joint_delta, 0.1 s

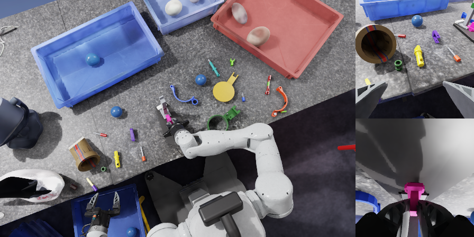R joints -44 -62 9 -105 -89 -15 70, 475 -10 49, 72 7 -69, -11 99 -2, 11. L joints 134 -73 -149 -120 -13 29 -68, 249 410 126, 75 -31 -59, -36 -93 2, 79. Camera 191 77 1257, 22 -10 -97, -41 -91 0

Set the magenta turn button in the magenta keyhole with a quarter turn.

R500501501500500500499512
